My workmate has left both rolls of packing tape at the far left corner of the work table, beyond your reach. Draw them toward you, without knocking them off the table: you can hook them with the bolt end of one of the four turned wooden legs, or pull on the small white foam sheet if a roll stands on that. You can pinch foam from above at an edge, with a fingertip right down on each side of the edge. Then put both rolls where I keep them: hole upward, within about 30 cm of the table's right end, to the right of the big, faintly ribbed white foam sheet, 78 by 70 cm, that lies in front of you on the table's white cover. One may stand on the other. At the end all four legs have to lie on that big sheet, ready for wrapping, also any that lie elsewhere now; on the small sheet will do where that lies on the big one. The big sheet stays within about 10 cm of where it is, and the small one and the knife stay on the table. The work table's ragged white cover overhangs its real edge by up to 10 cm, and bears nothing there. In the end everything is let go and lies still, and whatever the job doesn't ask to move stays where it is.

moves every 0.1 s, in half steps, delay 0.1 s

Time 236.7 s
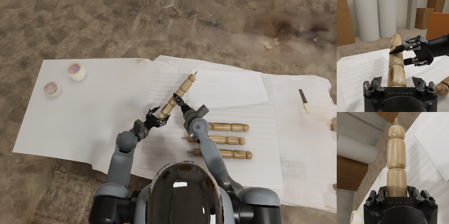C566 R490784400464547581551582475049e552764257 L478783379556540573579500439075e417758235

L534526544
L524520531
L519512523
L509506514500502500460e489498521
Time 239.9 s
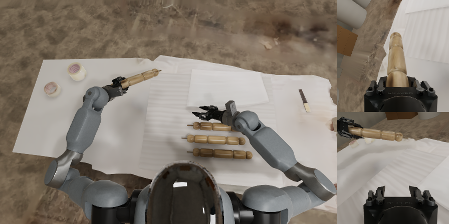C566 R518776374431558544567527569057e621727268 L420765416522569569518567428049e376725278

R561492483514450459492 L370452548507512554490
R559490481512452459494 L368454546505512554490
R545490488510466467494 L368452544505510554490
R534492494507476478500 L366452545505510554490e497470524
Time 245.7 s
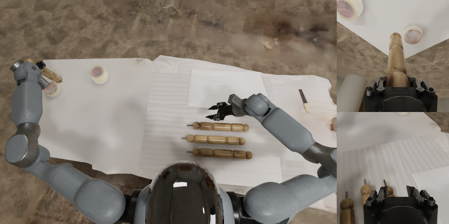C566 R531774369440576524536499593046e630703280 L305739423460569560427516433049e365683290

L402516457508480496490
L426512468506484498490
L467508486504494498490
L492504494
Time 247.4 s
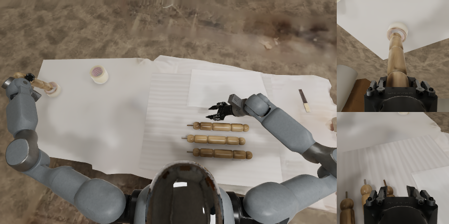C566 R531774369440576524536499593046e630703280 L290751412457567561432521430049e363686284

L581500478498532502490
L597500475498538502490
L603504471496540502490
L603504473496538502490
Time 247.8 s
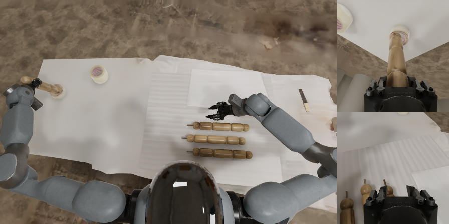C566 R531774369440576524536499593046e630703280 L303751407469566568419519444049e358683271

L603504473496538502490
L603504473496538502490
L601502473496538500490
L601502473496538500490
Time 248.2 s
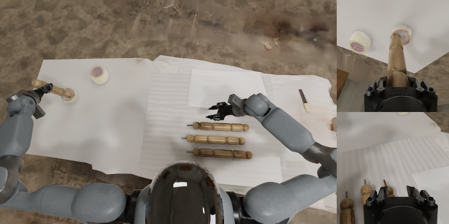C566 R531774369440576524536499593046e630703280 L322750401486568572407516467049e356678260

L601502473496538502490
L601502473496538502490
L603502475496536500490
L601502475496536500490
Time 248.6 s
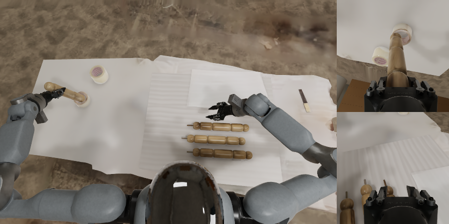C566 R531774369440576524536499593046e630703280 L341750396504569572401514493049e356675254

L603502477496536502490
L603500477498536502490
L605498477498538500490
L603496479498538500490
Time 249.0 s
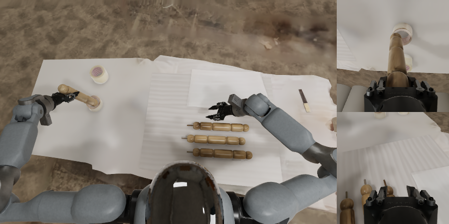C566 R531774369440576524536499593046e630703280 L361750391521571567402512518049e356674251

L603496479498536502490e500492508
L607496481498536502490e501494512
L613498480496538500490
L611498481496538500490
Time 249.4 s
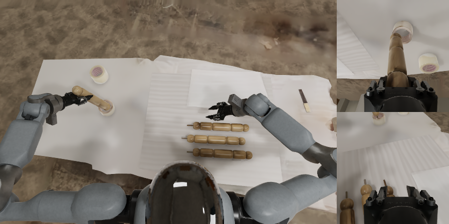C566 R531774369440576524536499593046e630703280 L381750386536573558410511542049e356674252

L611498479498536500490
L611496481498536502490
L595496483498530500490
L576494488500522500490
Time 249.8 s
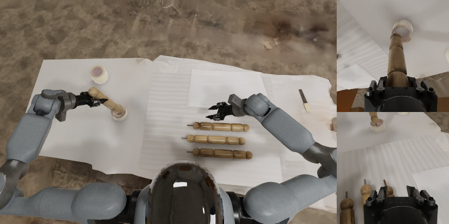C566 R531774369440576524536499593046e630703280 L402750382548575546423511563049e356676256

L528470499500510500490
L498442508
L462434552504482500490
L438446587504464504490
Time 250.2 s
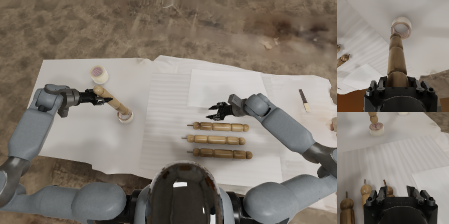C566 R531774369440576524536499593046e630703280 L406744382551575543427511567049e356678259

L431468607504454504490
L434478615506450504490
L429490614504450504490e511502562
L431488613504450504490
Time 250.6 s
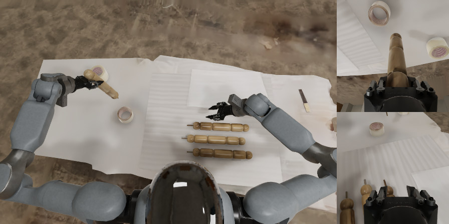C566 R531774369440576524536499593046e630703280 L393738404532574559409507540049e358681268

L422488616504448506490
L423490614504448506490
L425492614504448504490
L426490616504448504490
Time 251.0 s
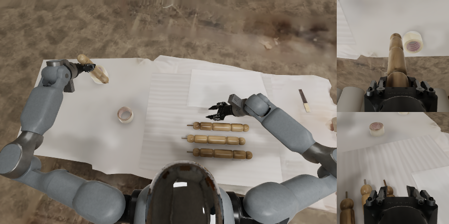C566 R531774369440576524536499593046e630703280 L379736427505573568400503504049e363681284

L423490612504448504490
L423490606504450504490
L438488581504460502490e566488591
L451492556502470502490e557480567
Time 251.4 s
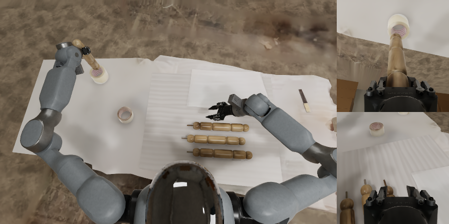C566 R531774369440576524536499593046e630703280 L367735449481571568404501471049e375684305

L463494526500484504490
L480498509
L490498500
L498496502
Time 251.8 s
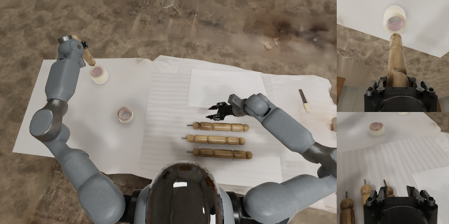C566 R531774369440576524536499593046e630703280 L361734454473570566408500462049e381682312

L500496502
L500496502
hold
hold
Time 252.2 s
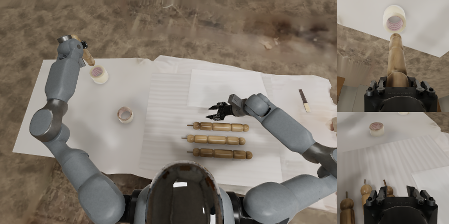C566 R531774369440576524536499593046e630703280 L361734454473570566408500462049e382681313

hold
L493504520
L484510541
L480532541
L469550528
L472556509
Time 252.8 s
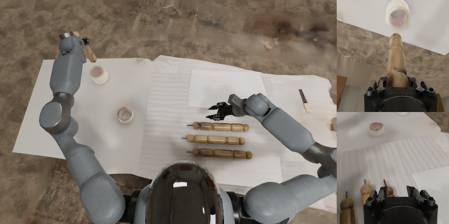C566 R531774369440576524536499593046e630703280 L361737462474570567407501463049e388682319

L482552499
L497526486492500498490
L511508475486502495490
L520490463486502493490e477472485
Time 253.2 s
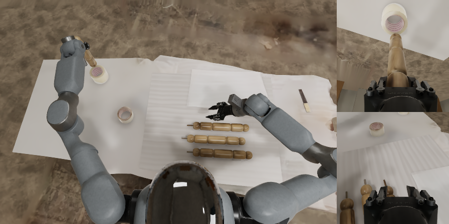C566 R531774369440576524536499593046e630703280 L359745461474573563407500463049e391683321

L528492451486500493490e463472472
L535498430490502498490
L550502419
L562504411500506500490
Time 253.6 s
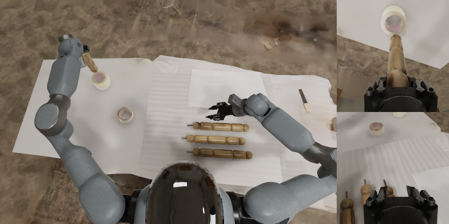C566 R531774369440576524536499593046e630703280 L362743449475578558408500461049e383680314

L574506412500508500490
L567504427498508498490
L555504439498508498490e468486456
L533504468e483486477
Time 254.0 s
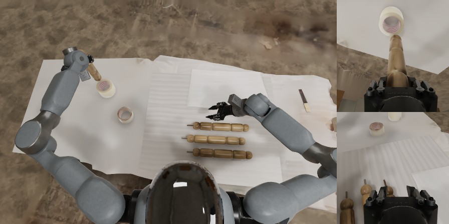C566 R531774369440576524536499593046e630703280 L371743434477578558407500462049e371680300

L515504487
L506504496
L504504496
L504504498
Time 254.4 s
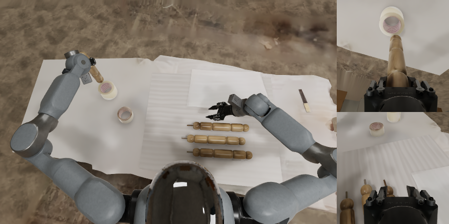C566 R531774369440576524536499593046e630703280 L374743431477578559407500464049e369679298

L504504498
L502504498
L502502498
L502502498
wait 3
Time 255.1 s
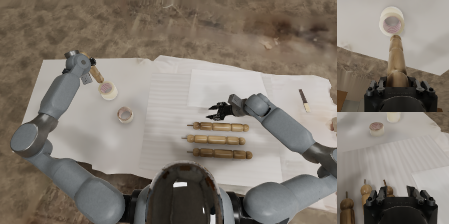C566 R531774369440576524536499593046e630703280 L374743431478578559407500464049e369679298

L495478512
L489454525
L509456528509488480490
L533474522516478459490
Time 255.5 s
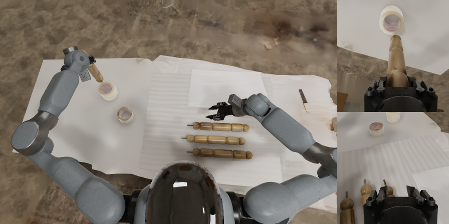C566 R531774369440576524536499593046e630703280 L375739433480579558407503464049e370678299

L552516499512476449490
L563540485507474446490
L575554474503472444490
L581558470499472444490
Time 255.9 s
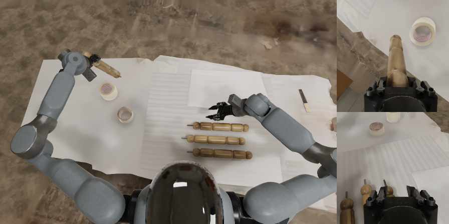C566 R531774369440576524536499593046e630703280 L387743432499579562423539449049e368681296

L582562464495472444490
L582564462493472442490
L582566460493472444490
L580566458491470444490
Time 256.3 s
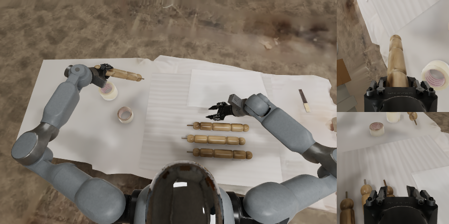C566 R531774369440576524536499593046e630703280 L404757425520577560458562434049e366687292

L584566456491470444490e493542470
L586566456491470446490e495546470
L588566452489468446490
L588566452487468447490
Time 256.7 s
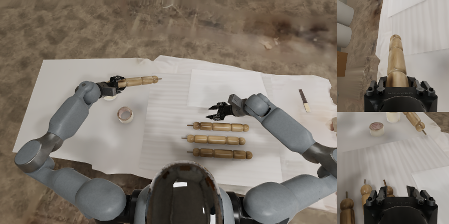C566 R531774369440576524536499593046e630703280 L422771415536570562501566425049e365695286

L590564450487468449490
L590564450485466449490
L598564447485466449490
L596562447485466449490e517570475
